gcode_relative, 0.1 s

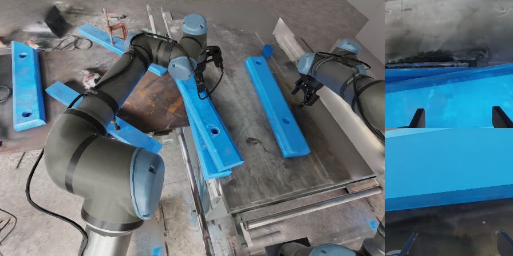R 649 -669 53, -2 24 -97, 99 -13 -5, 87. L 720 -178 145, 13 -20 -97, -99 -5 -12, 77. Camera 94 30 799, 52 -18 -84, -19 -98 9

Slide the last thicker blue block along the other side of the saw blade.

T1 G91 G1 X2.3 Y-1.0 Z-0.5 A-0.2 B-0.2 C0.6 S87.2
T2 G91 G1 X0.0 Y0.0 Z0.0 A0.0 B0.0 C0.0 S76.7
